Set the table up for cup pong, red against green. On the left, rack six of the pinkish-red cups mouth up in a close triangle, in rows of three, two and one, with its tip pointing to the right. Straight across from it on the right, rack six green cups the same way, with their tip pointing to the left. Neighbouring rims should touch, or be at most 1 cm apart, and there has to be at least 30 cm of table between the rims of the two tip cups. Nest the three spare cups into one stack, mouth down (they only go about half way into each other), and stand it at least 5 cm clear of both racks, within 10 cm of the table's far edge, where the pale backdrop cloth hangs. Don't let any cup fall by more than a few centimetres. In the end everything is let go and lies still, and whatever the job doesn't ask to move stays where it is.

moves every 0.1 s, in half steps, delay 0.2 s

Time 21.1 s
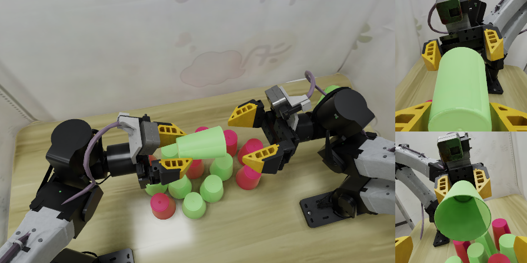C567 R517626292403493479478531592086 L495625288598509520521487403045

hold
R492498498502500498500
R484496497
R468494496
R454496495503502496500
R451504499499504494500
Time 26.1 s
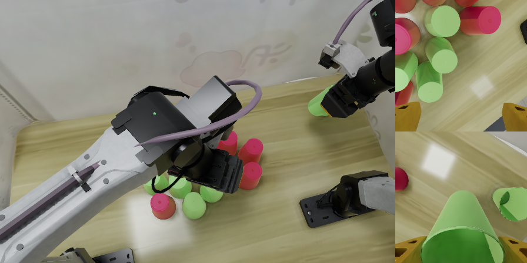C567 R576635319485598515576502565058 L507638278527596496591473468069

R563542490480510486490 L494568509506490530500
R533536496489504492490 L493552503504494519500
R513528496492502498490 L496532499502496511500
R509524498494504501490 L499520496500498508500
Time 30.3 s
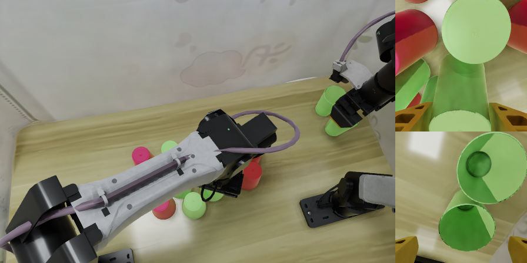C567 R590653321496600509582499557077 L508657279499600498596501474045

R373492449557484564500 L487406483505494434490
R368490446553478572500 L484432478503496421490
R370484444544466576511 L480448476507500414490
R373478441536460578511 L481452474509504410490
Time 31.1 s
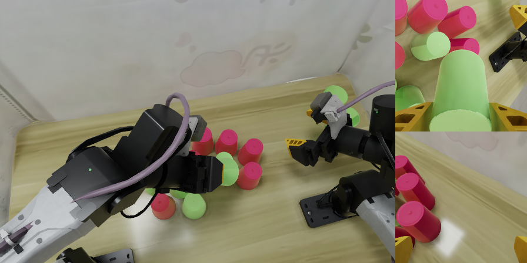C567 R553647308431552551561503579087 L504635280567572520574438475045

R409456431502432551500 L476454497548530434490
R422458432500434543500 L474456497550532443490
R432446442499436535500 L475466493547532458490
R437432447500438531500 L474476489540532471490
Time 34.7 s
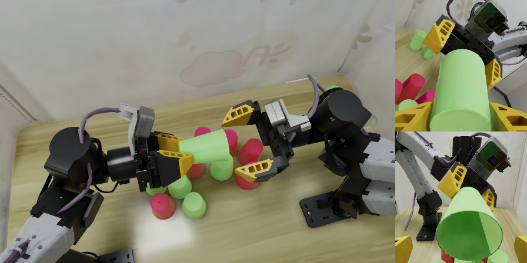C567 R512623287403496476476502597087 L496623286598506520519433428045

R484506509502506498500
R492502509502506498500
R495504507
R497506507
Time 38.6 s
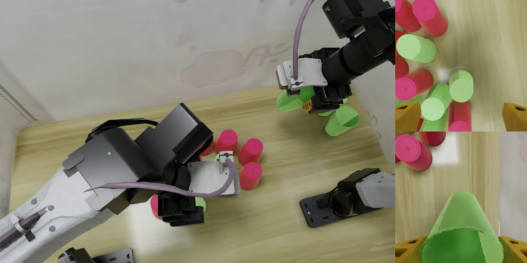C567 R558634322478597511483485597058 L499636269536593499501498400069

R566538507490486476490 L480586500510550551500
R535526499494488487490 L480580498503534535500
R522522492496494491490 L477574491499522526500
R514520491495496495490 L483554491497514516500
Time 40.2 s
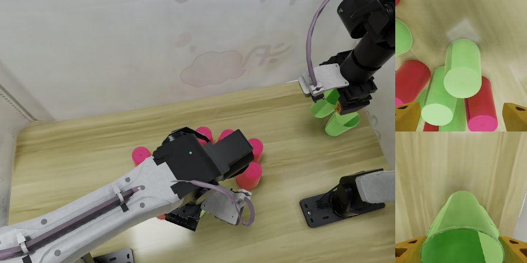C567 R575642324499600500474499597058 L496653269499600500465500406069

R500508502 L502510500
R501518504 L504520501
R505546505 L502542498
R509570504500500498490 L501558496
R512586500 L497558493
R513588496 L495550495
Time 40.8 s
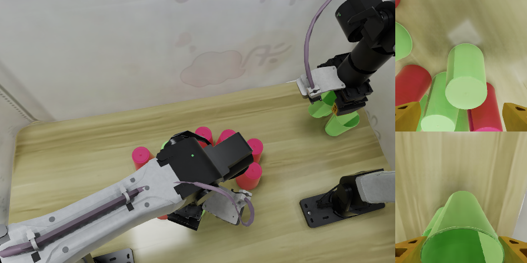C567 R575647325498600503475497597058 L497657270501600501465501406069

R511568494 L497530495
R509552494 L496514497
R505532495 L498504498
R503520496
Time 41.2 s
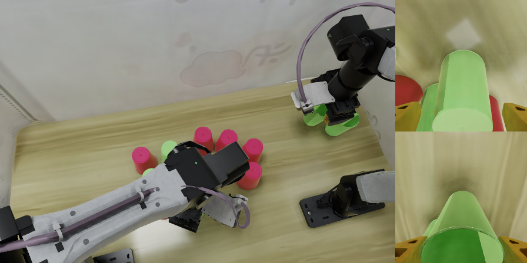C567 R577660326499600504475496597058 L496665269499600500465500406069

R501512496
R500508498
R500508498
R500508498
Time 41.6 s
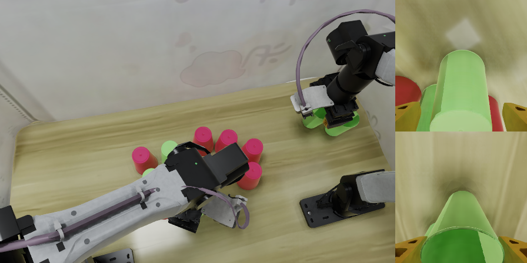C567 R578662325499600504475496597058 L496666269499600500465500406069

R500508498
R500506498
R500504500
hold
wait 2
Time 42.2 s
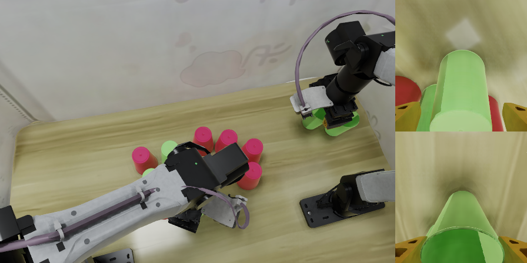C567 R578663325499600502475498597058 L496666269499600500465500406069

hold
R498478512504500501520 L500498500500500498465
R496458522510500502520 L500498500500500498465
R488430522513504507513 L506482501500496492483
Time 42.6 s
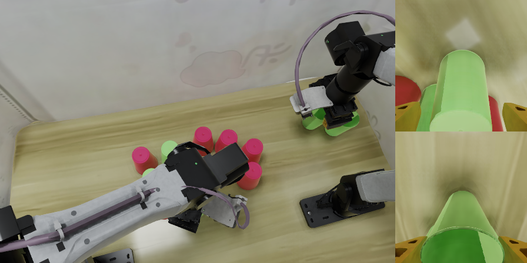C567 R578663325499600502475498597061 L496666269499600500465500406060

R481410515513508509500 L512464502501494486490
R471424492515520517500 L520450500499488471490
R460442476522532525500 L526438501500482459491
R444470463525548540500 L536436505498474438490
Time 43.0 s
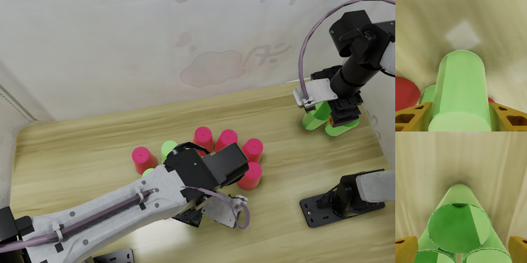C567 R578657326499600502475498597077 L497666269500600499466499406045

R432498454524560554500 L538444505494468425490
R424510452519566567500 L534448505491470419490
R420510450514568576500 L530446502488472416490
R417502447505562587510 L519438508488476414490
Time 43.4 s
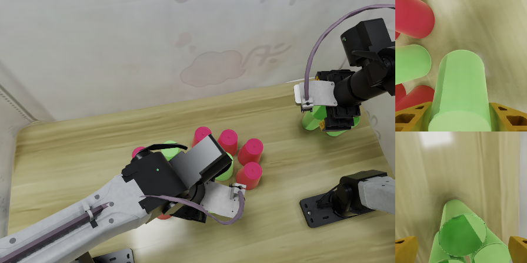C567 R571652322484596523500477597077 L504656271536593505481513403045

R417498447498558593510 L512432513489480412490
R415488447487548597505 L500422522493488413490
R415482447478540602500 L491418527497494414490
R415472447467528604500 L475410536506502420490
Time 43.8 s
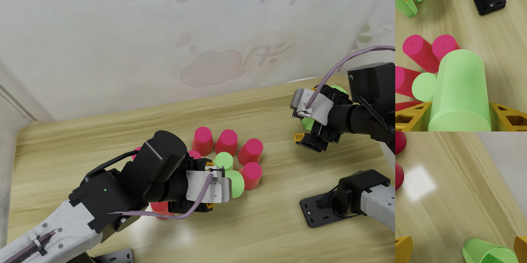C567 R562654317461582542534470589086 L508648276572568515501520402045

R415468443459518604500 L462406537510508427490
R416458441451506603500 L452410536513512443490
R418450441444496601500 L450426529512516458490
R422442442435484593500 L464456517507516475490
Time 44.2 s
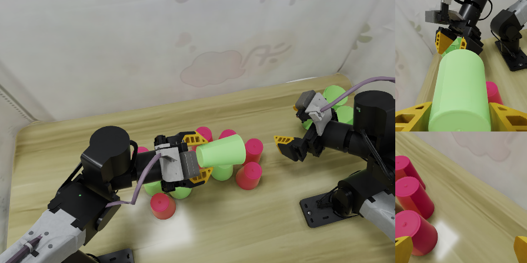C567 R549650312433555550557496582087 L505631287594523526519529406044

R424440440428472588500 L476478510503514486490
R429432437424462577500 L489494502497510495490
R431434436420452566500 L492498500496504499490
R434424442423446552500 L496498501
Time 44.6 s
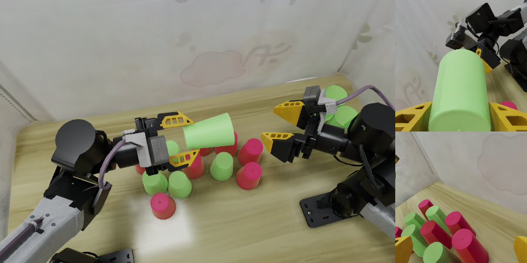C567 R535636306408515537540541582087 L498620292598500521520535409044

R435414447428442543500 L495496505
R444440454435450528500 L495496507
R451452460448456518500 L493496507
R468468475464474509500 L495494507
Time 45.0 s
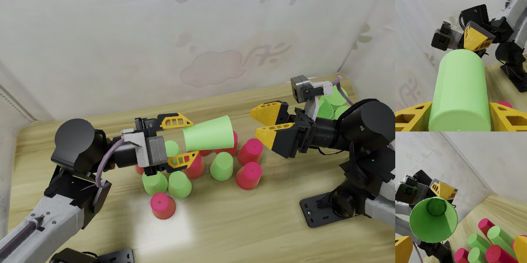C567 R524623300401492511503570572087 L498620291598500519518534408044

R480472488478486506500 L497494506
R489472492491494506500 L497492504
R493468493498494508500 L500492502
R493468493501496506500 L500492502
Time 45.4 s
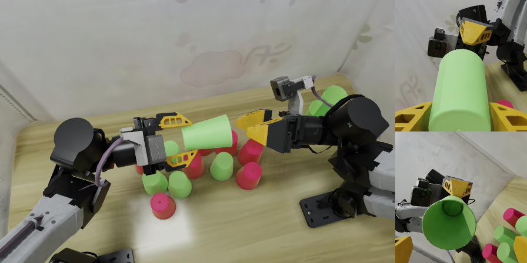C567 R520623297400490501493583556087 L497621292598501520519533408044

R495470493501496506500 L500492502
R495470493503496507500 L500492500
R495468493503496507500 L500492500
R497474495503498505500 L500492502
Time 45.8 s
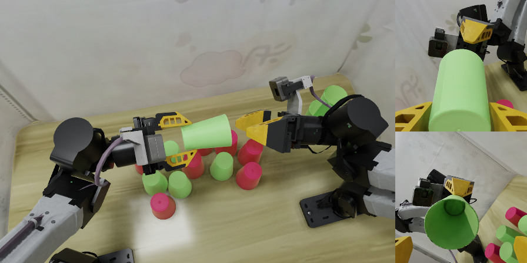C567 R519623297401490501492583555087 L497621292598501520519533408044

R498482498 L502494502
R500490498
hold
hold
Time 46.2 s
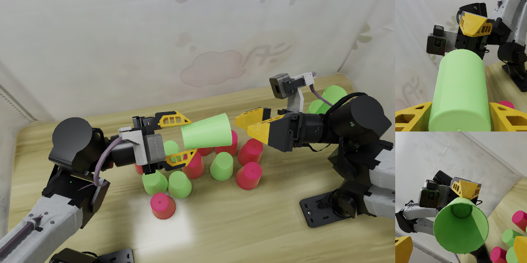C567 R519619296401488499489582556087 L497620292598500520519534408044

hold
hold
R492498498
R484498497502498502500
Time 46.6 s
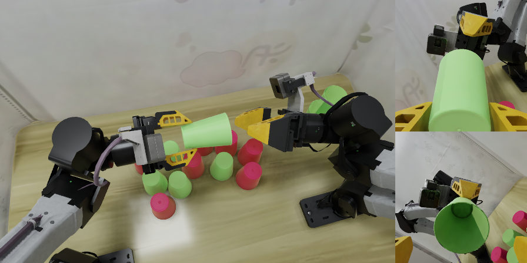C567 R519619296401488499489582556087 L497620292598500520519534408044

R468498496
R454498497
R451504499
R458504504500506500500
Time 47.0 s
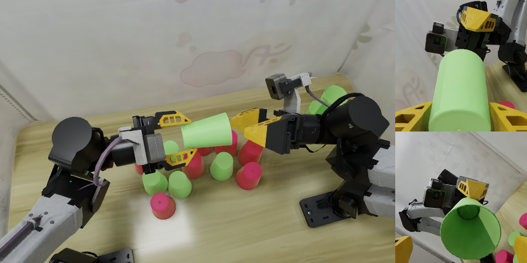C567 R517617295401486497486581556087 L497620292598500520519534408044

R476498508504506503500
R488502510502506502500
R495502507
R497504504
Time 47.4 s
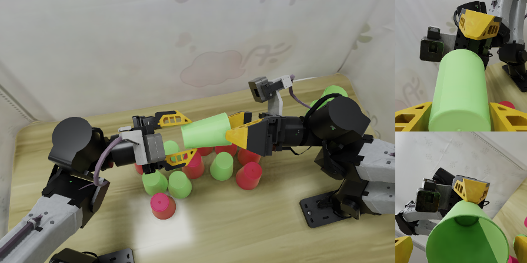C567 R509618294401487497487583554087 L497620292598500520519534408044

R497504504
R498504502
R498504502
hold
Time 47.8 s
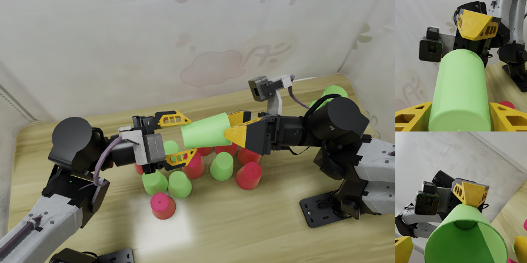C567 R509618294401486498487583554087 L497620292598500520519534408044

hold
hold
hold
R500502498500500498461
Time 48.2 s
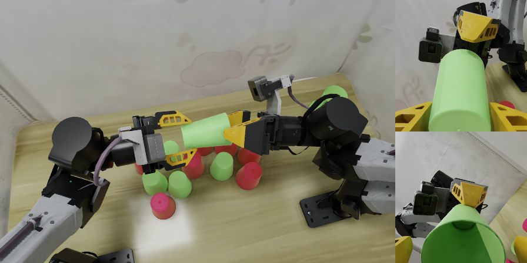C567 R509619294401486498487583555087 L497620292598500520519534408044

R500502498500500498461
R500502500500500500482
R502500498500500500490
R500500498500500500490
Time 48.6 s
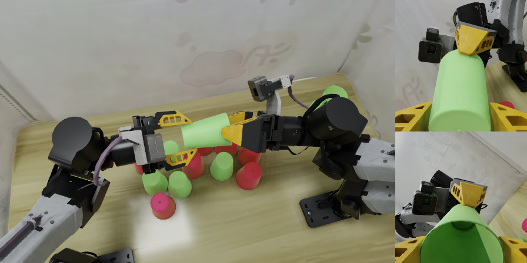C567 R508619294401486498488583555058 L497620292598500520519534408044

R500500498500500500490
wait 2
R508502510500504498490 L489516494498498502526
R516504522499508496490 L480528490495498503526
R531510551496522489490 L467552492492488511516
R542514577493534482490 L457574490490478518500
